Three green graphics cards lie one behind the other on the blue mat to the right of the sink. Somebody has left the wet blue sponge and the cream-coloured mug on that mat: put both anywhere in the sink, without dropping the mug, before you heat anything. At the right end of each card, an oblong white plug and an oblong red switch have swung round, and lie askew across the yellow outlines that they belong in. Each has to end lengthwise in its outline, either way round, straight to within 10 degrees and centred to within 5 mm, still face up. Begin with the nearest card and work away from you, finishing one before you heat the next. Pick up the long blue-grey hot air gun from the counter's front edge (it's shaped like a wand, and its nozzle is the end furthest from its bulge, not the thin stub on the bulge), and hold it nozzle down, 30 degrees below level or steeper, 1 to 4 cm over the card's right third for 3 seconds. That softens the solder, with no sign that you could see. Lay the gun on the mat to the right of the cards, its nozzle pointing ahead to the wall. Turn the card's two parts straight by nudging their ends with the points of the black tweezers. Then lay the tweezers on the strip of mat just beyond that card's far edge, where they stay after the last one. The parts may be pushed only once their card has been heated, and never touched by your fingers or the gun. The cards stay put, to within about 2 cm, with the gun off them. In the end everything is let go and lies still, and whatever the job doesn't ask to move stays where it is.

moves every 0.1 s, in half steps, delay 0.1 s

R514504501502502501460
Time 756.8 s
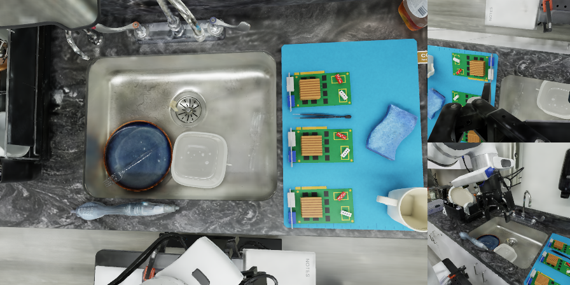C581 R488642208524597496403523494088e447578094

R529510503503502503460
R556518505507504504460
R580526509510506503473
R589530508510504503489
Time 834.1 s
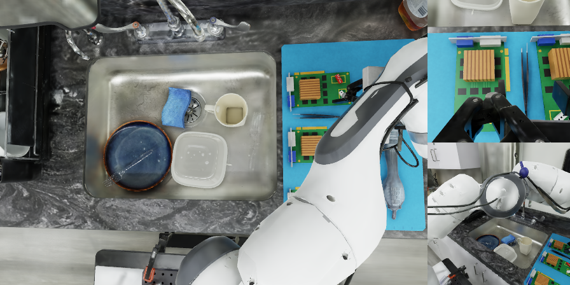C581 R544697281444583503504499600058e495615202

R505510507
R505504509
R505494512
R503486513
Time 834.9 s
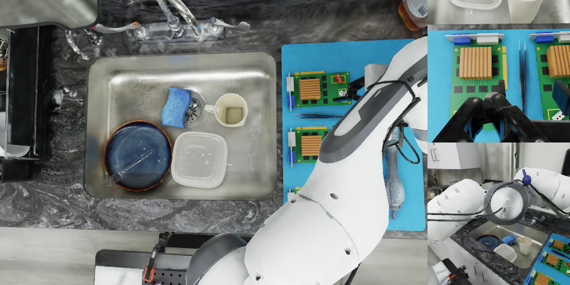C581 R544699282443582502504500600058e497619203

R498502493
R498502493
R497502495
R497502495
R497500495
R498500496
hold
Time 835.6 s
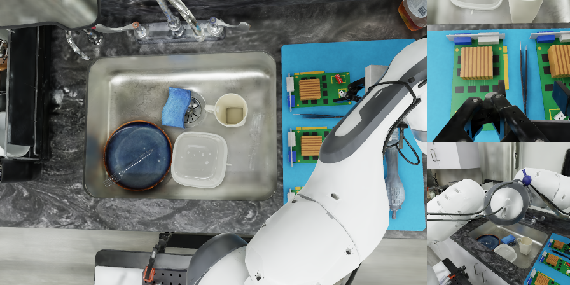C581 R544699282442582502504500600058e497619203

R498496499
R499494502
R499494502
R499496502
hold
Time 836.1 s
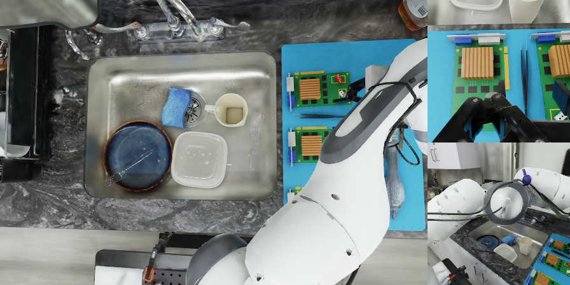C581 R544699281442582502504500600058e497619203

hold
hold
R503504500
R503502500
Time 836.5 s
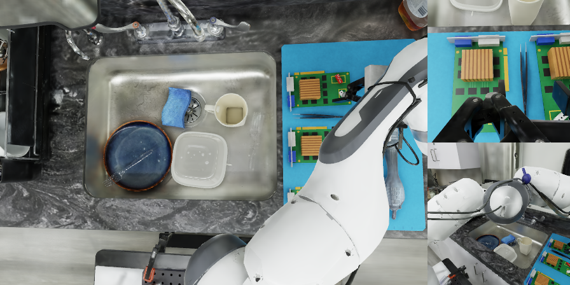C581 R544699282442581502504500600058e497618203

hold
hold
hold
R496512502498498499463
R488526505498498499463
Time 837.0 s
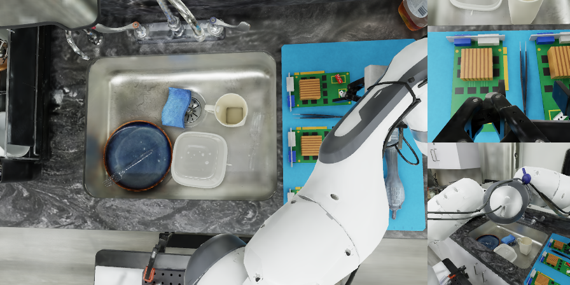C581 R544699282442582503504500600058e497618203

R478542508498498499464
R471550510498498499480
R472552508497498500494
R478542505
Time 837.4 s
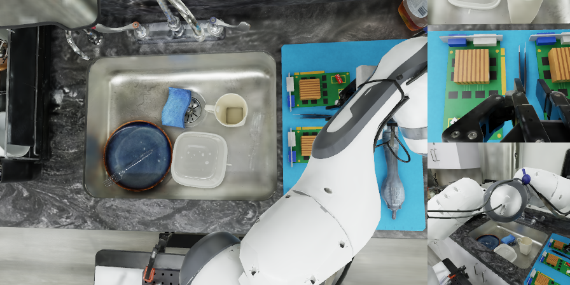C581 R541704283443582502503500600022e495618204

R485534503
R492528501
R493526499
R492524501
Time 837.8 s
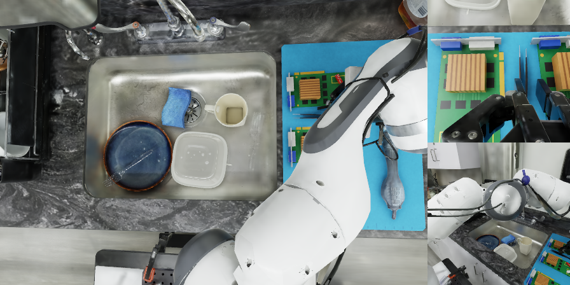C581 R538708284442582501503500600021e493618205

R493520502
R493518502
R493516502
R496514502
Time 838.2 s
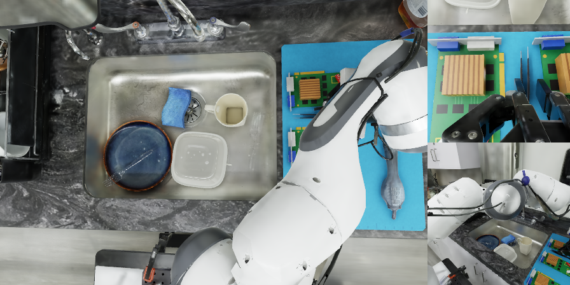C581 R536711284442582501503501600021e492619206

R497512500
R500506500
R502504501
hold
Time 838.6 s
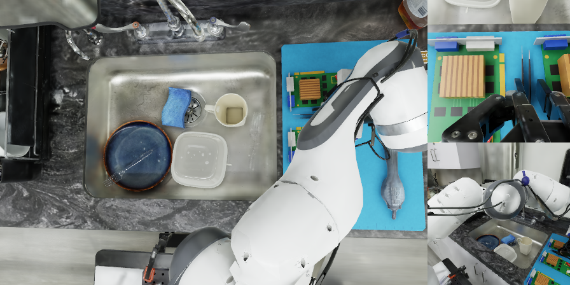C581 R536712284442582501503501600021e492619206

hold
R502502501501500498479
R502502501500500500479
R500500500500500500480
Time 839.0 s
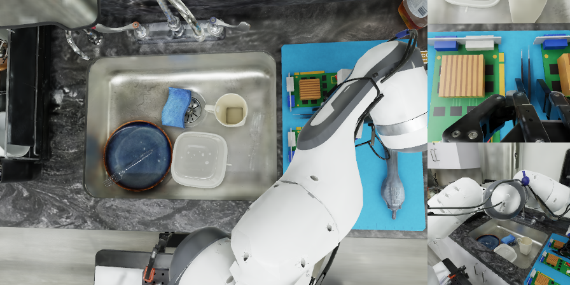C581 R536712284443582501503501600013e492619206

R500500500500500500495
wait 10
R501486498
R501472498
R501448496503496500496
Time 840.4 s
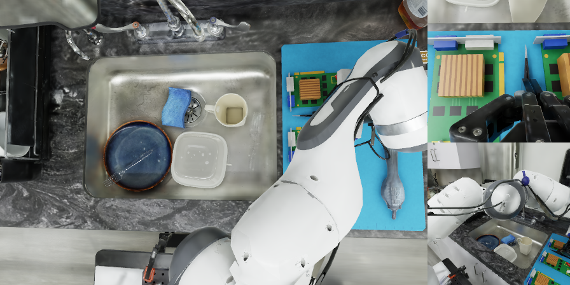C581 R536712284443582501503501600004e492618206

R500426490507492498496
R501426477514482496496
R500434466518474494496
R496454455523466491496
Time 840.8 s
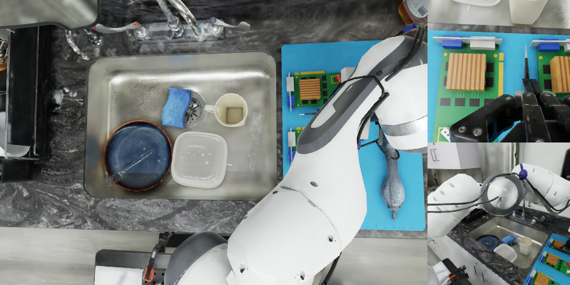C581 R538704283446584502497496600004e491613204

R495474452526464488496
R495486452530462486496
R495490449530460486496
R499490448531460484496
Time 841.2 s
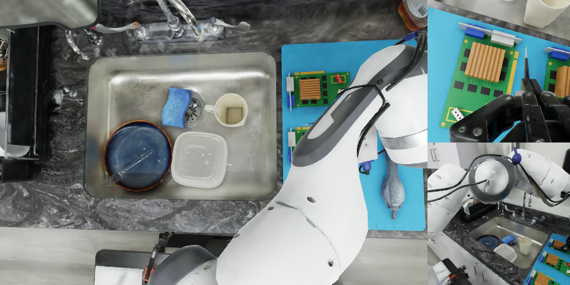C581 R539700278450587503477483596004e487604201

R502486447531460484496
R503484446531462484496
R505482447531462484496
R505480447532462483496
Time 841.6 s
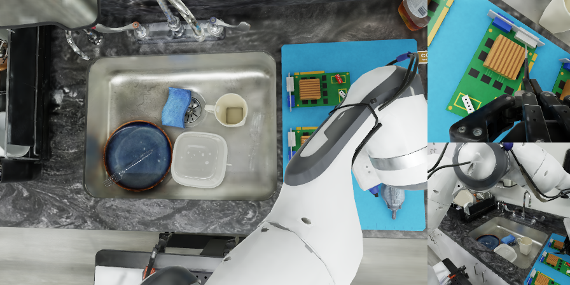C581 R540700271456590507455471585004e483595196

R505480450532462483496
R505480450532462483496
R507480451532462483496
R508478452532462483496
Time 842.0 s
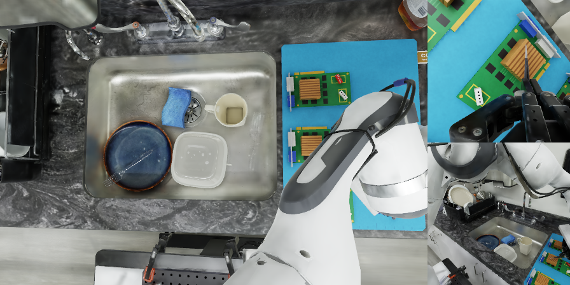C581 R541699264462591513436463567004e480587190

R510478454532462483496
R510478454532464483496
R513476453534464484496
R514476455536464485496
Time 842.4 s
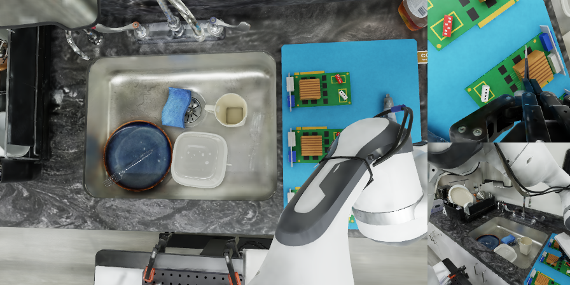C581 R542699258467592519420461545004e478581183

R516474456536464485496
R517474460537466486496
R518474463539466488496
R518474466539466488496
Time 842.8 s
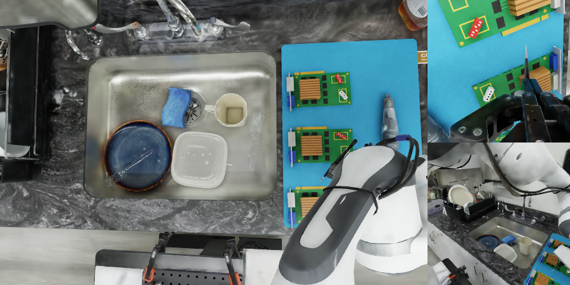C581 R543698250469592525409463520004e477577177

R520474467540468486496
R520472467540468486496
R520472467540468486496
R520470467540468486496
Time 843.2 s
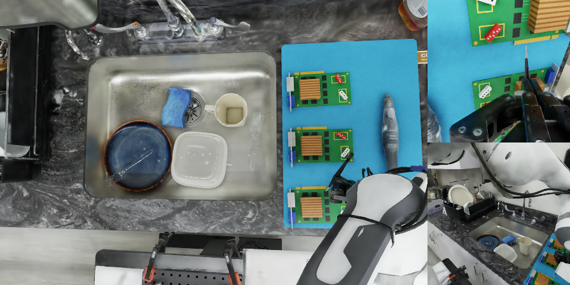C581 R544697244468589533405469494004e477574171

R522470467538468485496
R522470467540468486496
R521470468540468486496
R520470470539468488496
